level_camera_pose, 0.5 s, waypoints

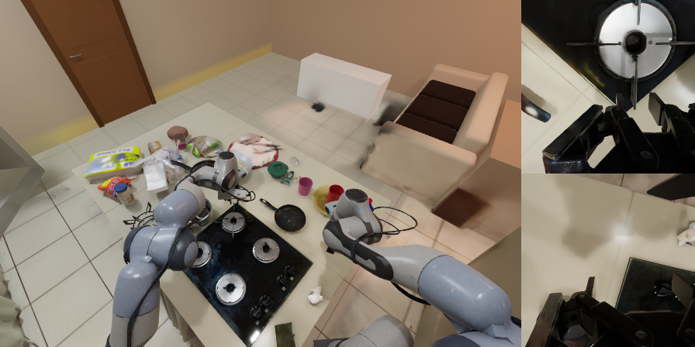R 313 932 453, 0 100 0, -45 0 -89, 88. L -139 1021 735, 2 100 -1, -100 2 -6, 35. Camera 1139, 0 73 68, 100 0 0
R578733363500600500455500411088 L465755434502600499400502494035

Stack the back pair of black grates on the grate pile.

L463773435500600500400500496035
